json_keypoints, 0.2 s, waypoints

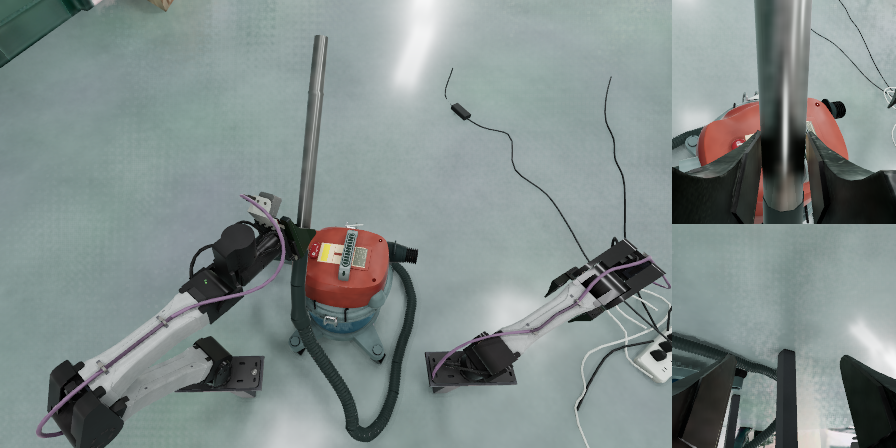R 189 -665 217, -6 12 -99, -88 -47 0, 86. L 259 86 583, 78 -60 -18, -52 -78 35, 35. Camera -155 14 1260, 53 0 -85, -2 -100 -1
{"right": {"points": [196.3, -678.4, 336.0, 236.0, -639.7, 217.2, 142.8, -689.3, 216.8]}, "left": {"points": [165.3, 158.0, 603.7, 244.7, 64.7, 592.2, 273.1, 107.2, 572.9]}}

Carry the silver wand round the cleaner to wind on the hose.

{"right": {"points": [214.6, -674.5, 342.2, 255.3, -635.5, 223.6, 160.8, -685.3, 222.9]}, "left": {"points": [221.0, 240.2, 635.3, 332.2, 204.6, 605.6, 334.4, 223.1, 598.4]}}
